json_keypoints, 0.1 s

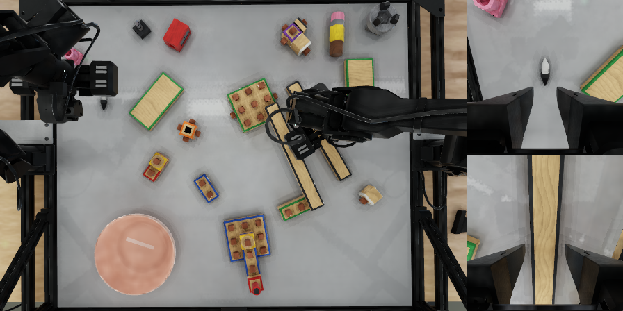R 58 -202 26, 0 0 -100, -50 87 0, 44. L 148 305 99, 1 0 -100, -3 -100 0, 23. Camera -5 -6 716, 1 1 -100, -1 -100 -1
{"right": {"points": [57.9, -201.2, 146.2, 73.7, -229.6, 26.3, 41.8, -173.7, 26.2]}, "left": {"points": [146.7, 305.2, 218.5, 147.6, 283.1, 98.6, 148.9, 326.5, 98.4]}}

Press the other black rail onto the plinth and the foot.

{"right": {"points": [56.6, -200.7, 143.5, 73.5, -230.2, 23.8, 40.7, -172.9, 23.2]}, "left": {"points": [146.7, 305.1, 218.5, 147.6, 282.6, 98.5, 148.9, 326.9, 98.4]}}
